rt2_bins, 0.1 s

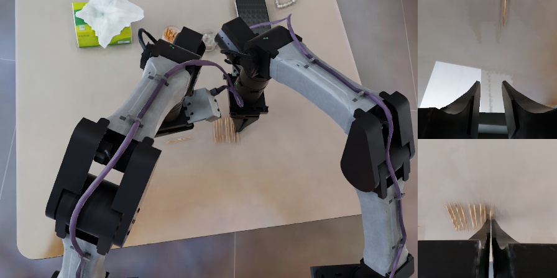R 345 -43 15, -2 -1 -100, 0 -100 1, 1. L 315 166 56, -1 0 -100, -98 -21 1, 28. Camera 0 203 859, 34 -19 -92, -7 -98 18

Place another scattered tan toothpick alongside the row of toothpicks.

0 128 128 128 128 128 128 255 128 128 128 128 128 128 173
